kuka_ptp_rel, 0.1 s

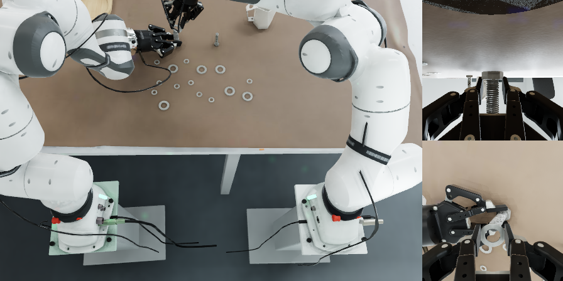R joints 18 41 25 -75 4 119 17, 564 103 93, -13 33 -94, 30 -89 -35, 35. L joints -10 18 -10 -131 -112 134 -30, 557 111 21, 38 -83 -42, 91 41 1, 31. Camera -219 6 985, 37 -2 -93, 0 -100 2

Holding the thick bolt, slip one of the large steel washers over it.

R: PTP_REL {A1 0.04, A2 0.28, A3 -0.06, A4 0.14, A5 -0.02, A6 0.11, A7 -0.08}
R: GRIP(0.0)
L: GRIP(0.0)
